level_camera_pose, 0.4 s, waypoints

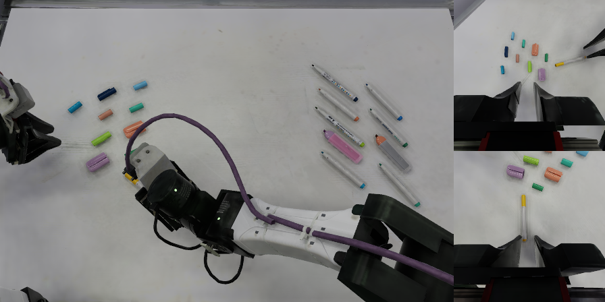R -118 756 237, -55 66 51, 65 -4 76, 26. L -338 698 346, 72 50 49, 57 -1 -82, 32. Camera 802, -1 91 41, 100 1 0
R471689309445566551565496576026 L415674337572550549557499418032

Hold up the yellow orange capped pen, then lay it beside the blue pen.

R466685310440561551564500577026 L415675337572550549557499418033
